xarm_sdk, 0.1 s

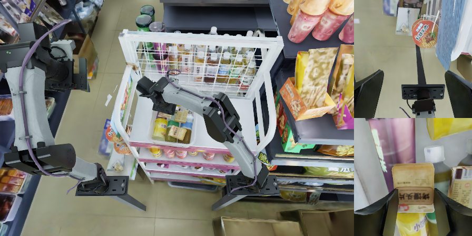R 330 47 78, 45 -14 -88, -30 -95 0, 48. L 274 352 331, 48 0 -88, -2 -100 -1, 87. Camera -158 -13 898, 48 1 -88, 0 -100 -2
right.set_servo_cartesian([330.4, 47.2, 78.1, -179.8, -27.8, -17.7])
right.set_gripper_position(469)
left.set_servo_cartesian([274.4, 351.7, 331.0, -179.6, -28.6, -1.2])
left.set_gripper_position(850)

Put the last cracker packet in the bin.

right.set_servo_cartesian([327.5, 45.0, 79.8, -180.0, -27.4, -17.2])
right.set_gripper_position(721)
left.set_servo_cartesian([274.1, 351.7, 331.1, -179.6, -28.6, -1.2])
